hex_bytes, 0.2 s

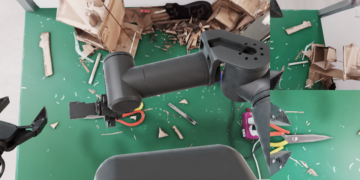R -98 818 86, -20 98 -2, -11 0 99, 58. L -308 649 102, 19 61 77, 97 2 -25, 108. Camera 870, 0 98 20, 100 0 0

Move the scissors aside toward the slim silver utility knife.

7CD7FC91C8077FD7E675E800800800800800800000
